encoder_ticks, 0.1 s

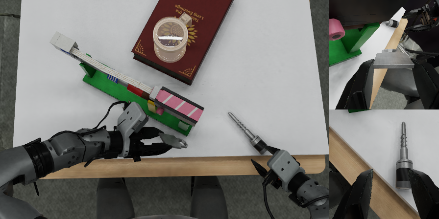R joints 26 -52 10 11 25 -19 36, 169 -243 60, 60 52 -61, 69 -72 6, 41. L joints -61 60 -92 -15 -92 9 -15, 208 -11 138, 5 -88 -47, -73 -36 58, 42. Camera 125 -11 952, 18 -1 -98, -4 -100 0
2341,1459,2163,2175,2338,1834,2453,41,1358,2733,996,1879,998,2146,1875,42

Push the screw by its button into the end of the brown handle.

2321,1446,2157,2217,2354,1859,2476,42,1372,2733,1019,1879,1010,2164,1875,0
